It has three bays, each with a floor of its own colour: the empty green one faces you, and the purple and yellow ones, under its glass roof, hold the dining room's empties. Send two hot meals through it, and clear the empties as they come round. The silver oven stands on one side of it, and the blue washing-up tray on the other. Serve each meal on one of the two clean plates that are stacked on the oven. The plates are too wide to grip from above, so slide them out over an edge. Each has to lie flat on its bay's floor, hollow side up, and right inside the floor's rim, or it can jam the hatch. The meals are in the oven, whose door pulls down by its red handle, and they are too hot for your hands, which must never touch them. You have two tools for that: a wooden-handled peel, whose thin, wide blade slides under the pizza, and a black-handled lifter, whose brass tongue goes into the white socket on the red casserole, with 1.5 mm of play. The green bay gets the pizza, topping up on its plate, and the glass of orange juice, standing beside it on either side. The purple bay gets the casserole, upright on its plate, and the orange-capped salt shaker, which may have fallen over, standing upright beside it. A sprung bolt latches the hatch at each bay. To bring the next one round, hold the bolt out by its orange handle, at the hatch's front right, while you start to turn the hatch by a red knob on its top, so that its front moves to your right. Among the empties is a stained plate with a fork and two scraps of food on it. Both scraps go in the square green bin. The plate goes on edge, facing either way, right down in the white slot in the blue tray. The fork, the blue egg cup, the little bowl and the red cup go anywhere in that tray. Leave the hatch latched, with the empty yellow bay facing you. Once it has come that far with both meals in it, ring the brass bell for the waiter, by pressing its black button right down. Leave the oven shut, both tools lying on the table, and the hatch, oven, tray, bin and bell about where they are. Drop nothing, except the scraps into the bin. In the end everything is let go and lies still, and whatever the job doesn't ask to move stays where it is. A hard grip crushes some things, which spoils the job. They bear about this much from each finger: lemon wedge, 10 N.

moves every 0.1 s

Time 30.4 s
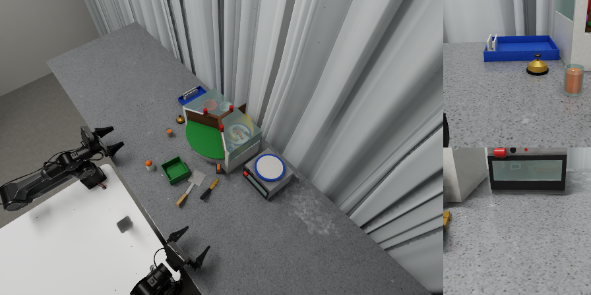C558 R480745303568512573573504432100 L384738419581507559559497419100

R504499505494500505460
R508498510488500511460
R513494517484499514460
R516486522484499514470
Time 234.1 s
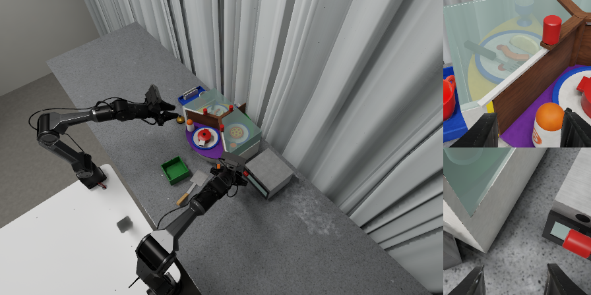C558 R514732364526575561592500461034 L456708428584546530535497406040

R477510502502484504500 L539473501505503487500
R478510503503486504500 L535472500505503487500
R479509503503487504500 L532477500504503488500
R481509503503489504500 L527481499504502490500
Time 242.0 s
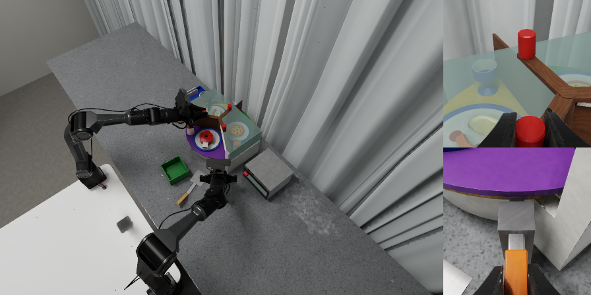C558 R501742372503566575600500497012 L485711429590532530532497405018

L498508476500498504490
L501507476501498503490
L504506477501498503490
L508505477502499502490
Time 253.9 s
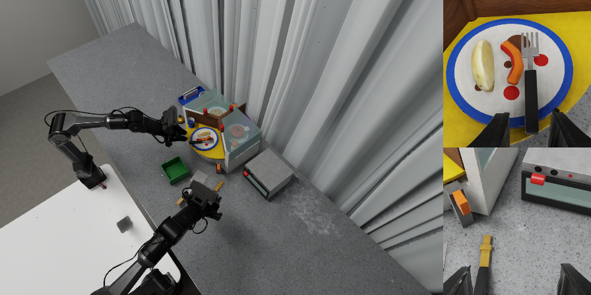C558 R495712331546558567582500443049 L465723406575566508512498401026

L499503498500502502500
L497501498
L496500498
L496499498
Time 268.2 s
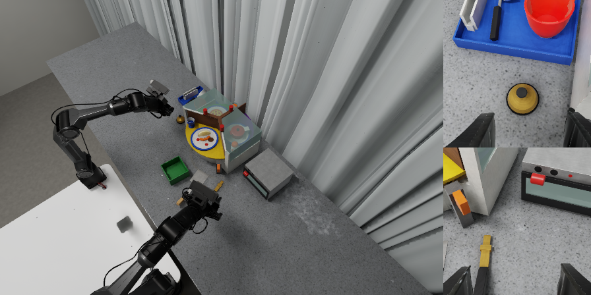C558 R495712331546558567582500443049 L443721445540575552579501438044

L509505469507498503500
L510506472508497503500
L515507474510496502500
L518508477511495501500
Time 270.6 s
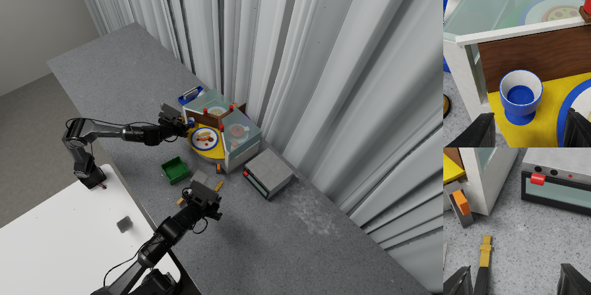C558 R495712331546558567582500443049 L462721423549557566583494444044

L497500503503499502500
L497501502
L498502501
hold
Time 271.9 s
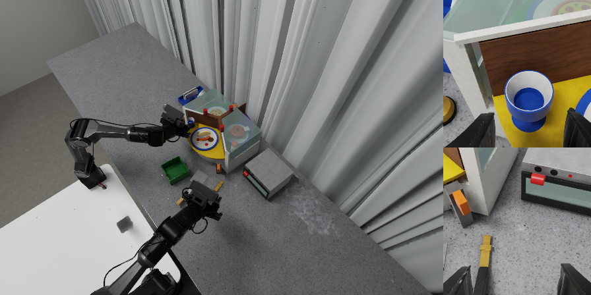C558 R495712331546558567582500443049 L463725426546558568583499445044

L510505513
L510502512499500497500
L509501510499500497500
L507498507499500497500
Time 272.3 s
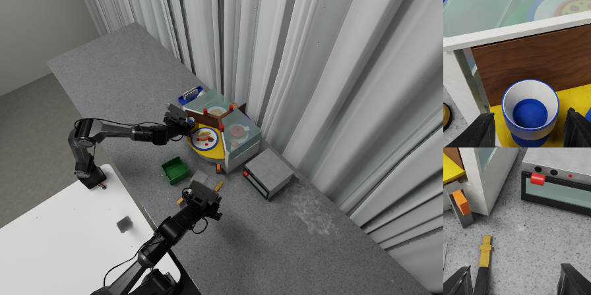C558 R495712331546558567582500443049 L465729430545558568583499445044

L506497506499501497500
L506497507500501497500
L506497507500500497500
L506498506500500497500
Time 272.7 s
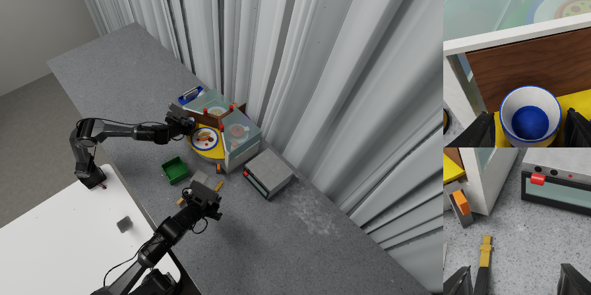C558 R495712331546558567582500443049 L467730431545558568583500444044

L505498505499500497500
L504496504499500497500
L503495503499500496500
L503494502499500496500
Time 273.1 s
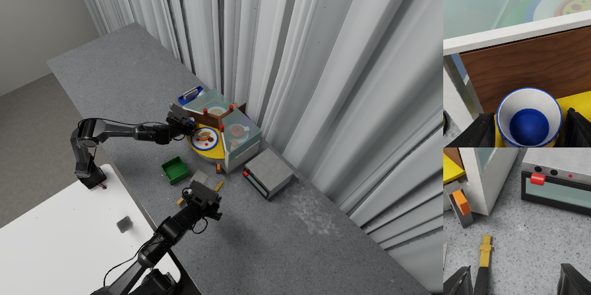C558 R495712331546558567582500443049 L467731432546558567583500444044

L502493502499500496500
L501494502499499497482
L501494502499499497482
L501494502499499497491
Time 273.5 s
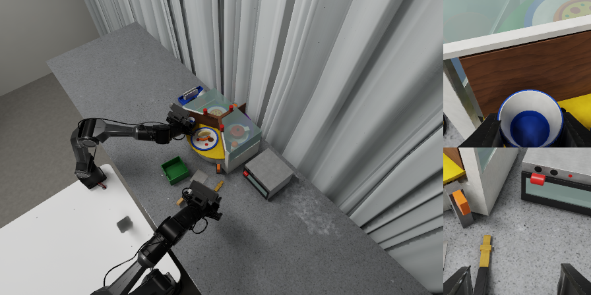C558 R495712331546558567582500443049 L468730432546558567583499444033

L501495501499499498494
L501496500499500498494
L501498499499500499494
L500499500499500500504
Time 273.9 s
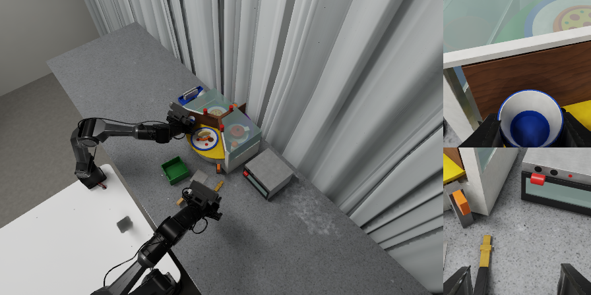C558 R495712331546558567582500443049 L468729433547557567583497444033

hold
hold
hold
hold
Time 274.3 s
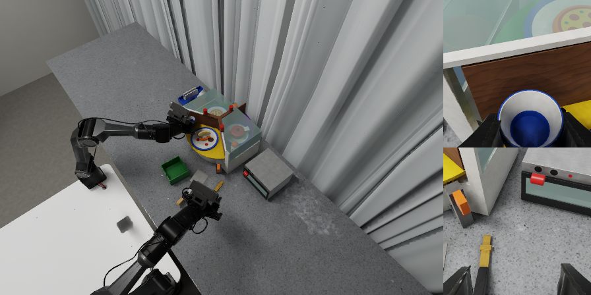C558 R495712331546558567582500443049 L468729432547558567583497445033

L497490496500501501500
L494481493500502501500
L487481491497507505500
L479485491495510509500
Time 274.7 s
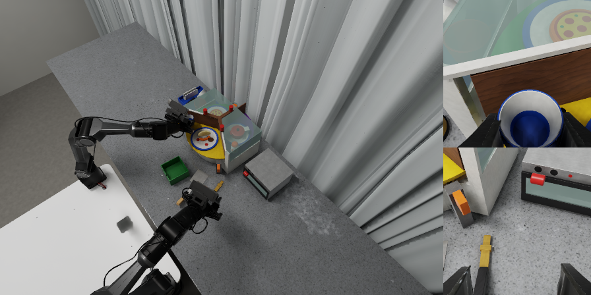C558 R495712331546558567582500443049 L466725431548560564581498441033

L475493492493515512500
L473500495491517513500
L474506499491519512500
L478508501490520510500
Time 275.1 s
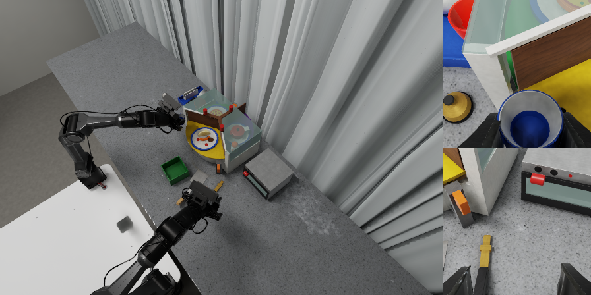C558 R495712331546558567582500443049 L456723431548572550570503428033

L482510508490522507500
L485512514489522505500
L491514523489521501500
L496515528490519497500
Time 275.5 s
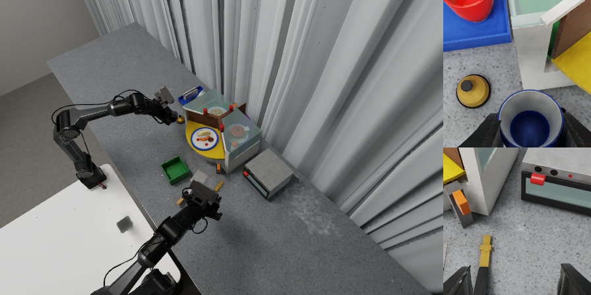C558 R495712331546558567582500443049 L448727438549582531553501415033

L502512523492515494500
L508511525493513491500
L513512529493511489500
L517514533492511487500
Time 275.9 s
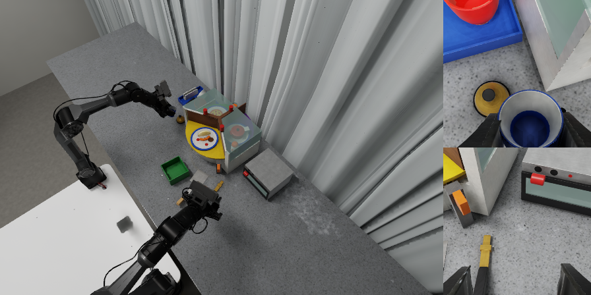C558 R495712331546558567582500443049 L446731448554582518538495408033

L520513538494510485500
L524509539497509482500
L526505538498508481500
L529502539500507480500
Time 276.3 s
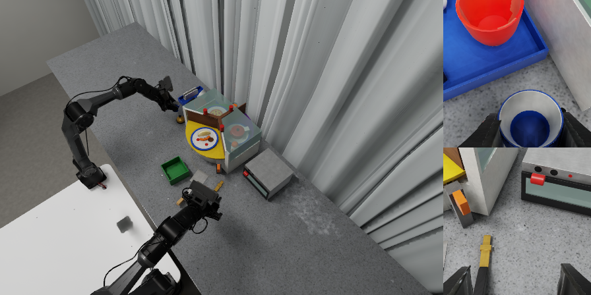C558 R495712331546558567582500443049 L448736461564577509524491403033

L530499537500506479500
L529496533500504480500
L524493522499501483500
L521494517500501485500
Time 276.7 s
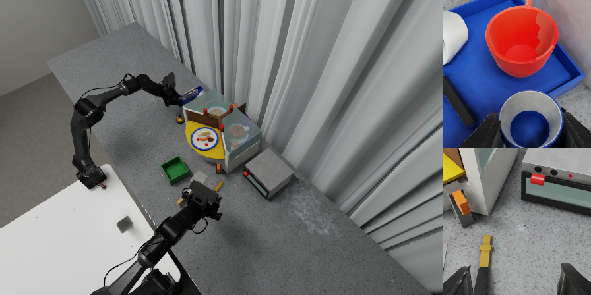C558 R495712331546558567582500443049 L453740471572569505515493401033

L519494515500501487500
L518495514500501488500
L516494512499500488500
L515492509498499489500
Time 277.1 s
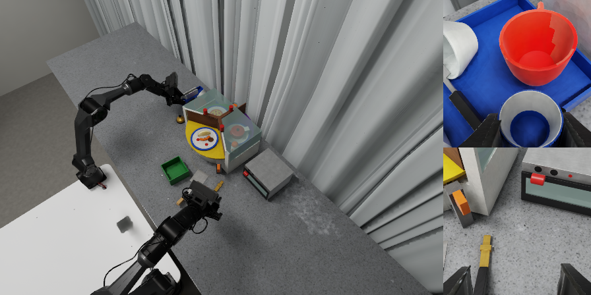C558 R495712331546558567582500443049 L455743475574567504508497400033

L514490508498499489500
L514489507497499489500
L514489507497499489500
L514489506497499489500
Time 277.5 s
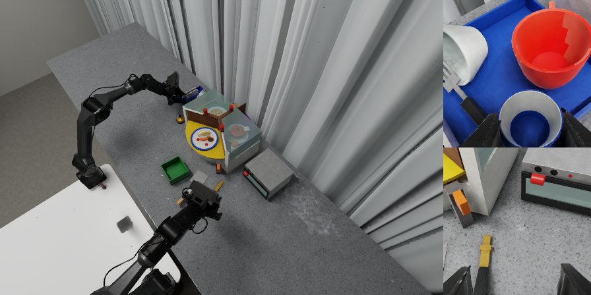C558 R495712331546558567582500443049 L457744478575566505506501400033

L512488502496498489500
L511486499495498489500
L511484498494497490500
L510485498493496490500
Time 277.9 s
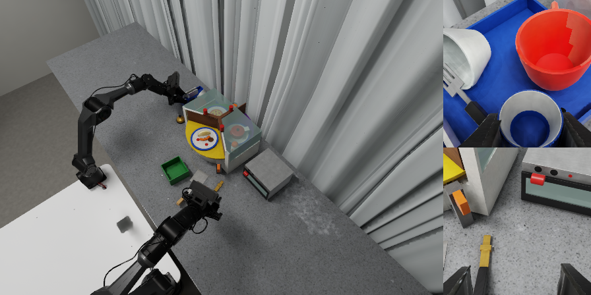C558 R495712331546558567582500443049 L457745479576565504504502400033

L510485498493496490500
L510485497493496490500
L509486498494497491500
L507489498495497493500
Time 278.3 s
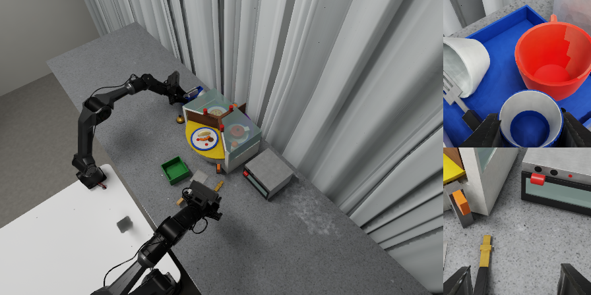C558 R495712331546558567582500443049 L458743479579562504505499400033

L505491499496497495500
L503493500498498496500
L502495499
L501497499
